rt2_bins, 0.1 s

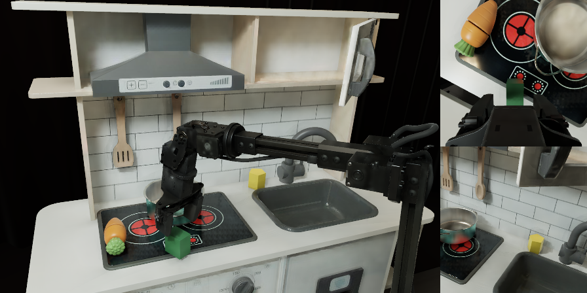R 292 185 68, 15 8 -99, 44 -90 -1, 50. Camera -210 351 410, 84 -40 -37, -42 -91 4

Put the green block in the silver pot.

0 128 128 123 128 128 128 0
